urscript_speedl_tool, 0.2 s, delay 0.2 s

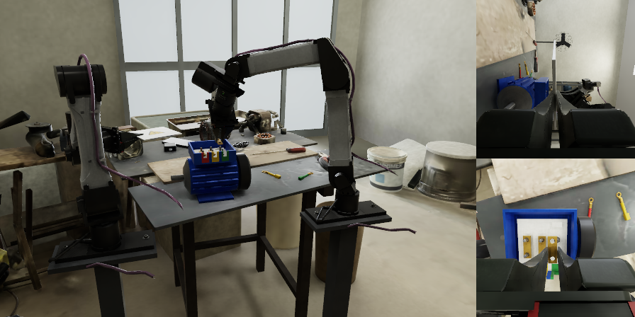R -59 297 1077, -21 75 62, 96 4 27, 15. L -312 295 1087, 57 1 82, -1 -100 2, 4. Camera 484, 0 32 95, 100 0 0

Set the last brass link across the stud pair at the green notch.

speedl(in_tool([-0.013, 0.002, 0.010, 0.00, 0.00, 0.00]), a=5) # right
rq_move(255) # right
speedl(in_tool([0.000, 0.000, 0.000, 0.00, 0.00, 0.00]), a=5) # left
rq_move(255) # left
